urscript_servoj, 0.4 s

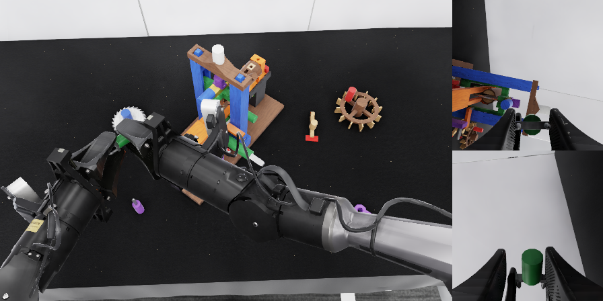R joints 59 96 -65 23 -18 73, 276 130 244, 58 80 -17, -17 -9 -98, 30. L joints -55 48 -25 -75 -34 -30, 258 162 240, 92 -36 -16, 20 9 98, 27. Camera 2 -3 704, 47 0 -88, -4 -100 -2
servoj([1.0339, 1.6698, -1.1300, 0.4054, -0.3086, 1.2659]) # right
rq_move(179) # right
servoj([-0.9565, 0.8343, -0.4348, -1.3146, -0.5938, -0.5274]) # left
rq_move(187) # left

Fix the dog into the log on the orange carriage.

servoj([1.0297, 1.6920, -1.1560, 0.3931, -0.2850, 1.2871]) # right
rq_move(180) # right
rq_move(255) # left
